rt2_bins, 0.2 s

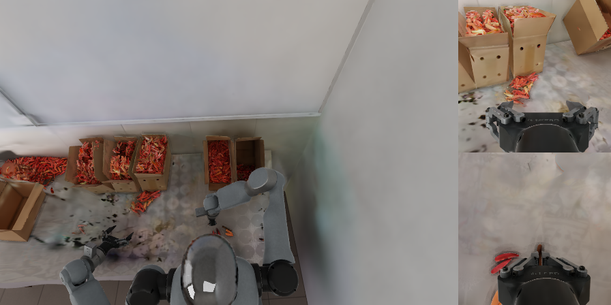R 359 38 15, -1 10 -99, 98 18 1, 6. L 302 467 192, 76 -31 -57, -38 -93 0, 102. Camera -84 -37 1446, 55 -4 -83, -6 -100 1

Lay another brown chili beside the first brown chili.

0 127 127 132 128 128 128 245 128 128 128 128 128 128 0
